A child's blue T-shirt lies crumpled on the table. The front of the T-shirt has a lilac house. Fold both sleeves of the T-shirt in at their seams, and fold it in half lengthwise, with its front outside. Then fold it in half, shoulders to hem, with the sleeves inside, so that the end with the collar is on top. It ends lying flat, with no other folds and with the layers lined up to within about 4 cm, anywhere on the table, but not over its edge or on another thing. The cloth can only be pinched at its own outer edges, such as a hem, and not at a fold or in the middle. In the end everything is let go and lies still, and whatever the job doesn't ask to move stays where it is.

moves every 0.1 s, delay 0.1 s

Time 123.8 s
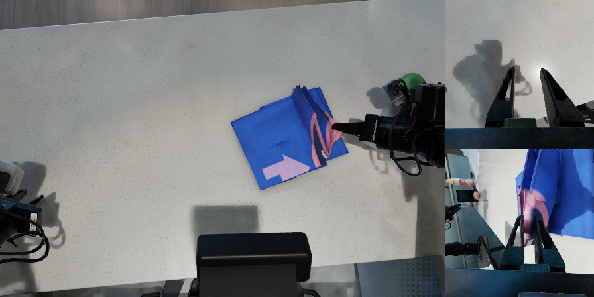C576 R554730317417550525552585504012 L414714283515583554597500474029

R512517505497502504490
R509514503497502503490
R507513502497501502490
R505509503498500502490
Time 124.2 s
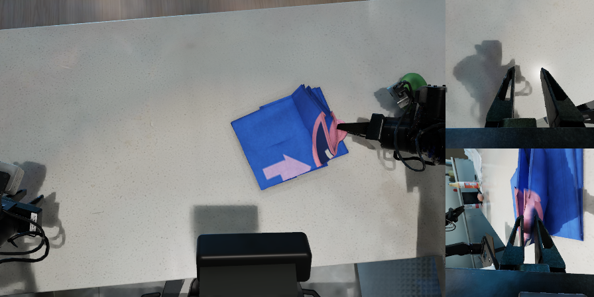C576 R557735319415547525549587501012 L414714283515583554597500474029

R505508503499501502490
R505509501498501502490
R505509501
R505508502498501502490
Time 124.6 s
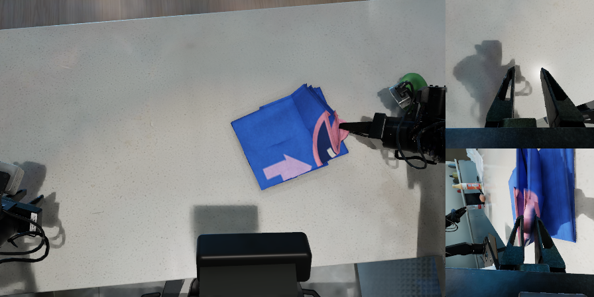C576 R559737320415546525547588498012 L414714283515583554597500474029

R504506501
R503505500
R501502500
hold
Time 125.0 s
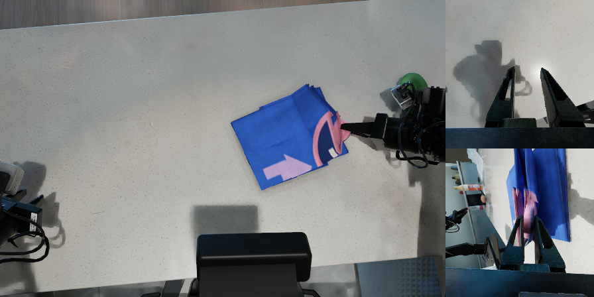C576 R560738320414545524546589497012 L414714283515583554597500474029

hold
R501501500500499500519
R501501500500499500519
R501502500500500500514
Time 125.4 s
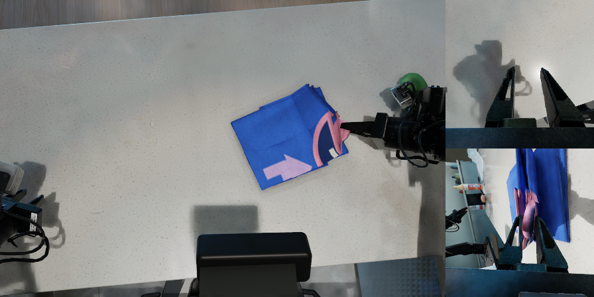C576 R560738320414545524546589498028 L414714283515583555597500474029

R500502500
R500502499
hold
hold
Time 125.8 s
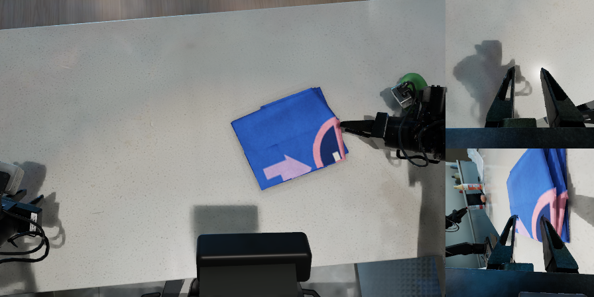C576 R560738320414545524546589498029 L414714283515583555597500474029

R510485497
R519469494
R518469496501503497500
R510476499503504493500
